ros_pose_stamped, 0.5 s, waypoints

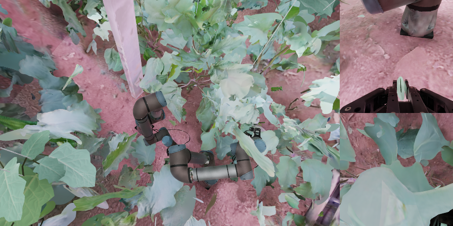R 374 -428 434, 50 -1 -86, 0 100 -1, 88. L 24 -89 42, 13 -51 -85, -98 -21 -3, 19. Camera -280 -187 1758, 29 24 -92, 64 -77 0
right_pose: {position: {x: 0.3739, y: -0.4281, z: 0.4343}, orientation: {x: -0.003, y: 0.965, z: -0.003, w: 0.261}}
right_gripper: {position: 0.0876}
left_pose: {position: {x: 0.0240, y: -0.0885, z: 0.0419}, orientation: {x: 0.745, y: -0.609, z: 0.221, w: 0.160}}
left_gripper: {position: 0.0191}

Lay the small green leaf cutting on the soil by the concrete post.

left_pose: {position: {x: 0.0666, y: -0.0386, z: 0.0552}, orientation: {x: 0.870, y: -0.421, z: 0.063, w: 0.248}}
left_gripper: {position: 0.0187}
